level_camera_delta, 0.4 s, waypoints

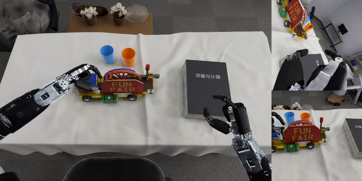R 253 574 214, -60 22 77, 39 -76 52, 43, tips 28 8 145, 17 73 142, 2 26 75, -14 30 76, -32 34 79. L -131 610 320, 80 60 7, -6 -3 100, 18, tips -16 29 139, -5 70 136, 6 33 70, 22 35 69, 39 39 69. Camera 772, 0 91 42, 100 0 0

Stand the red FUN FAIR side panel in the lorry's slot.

R500500500500500500507t500501500i500500500m500500500 L479493494505496493512t500498501i500502501
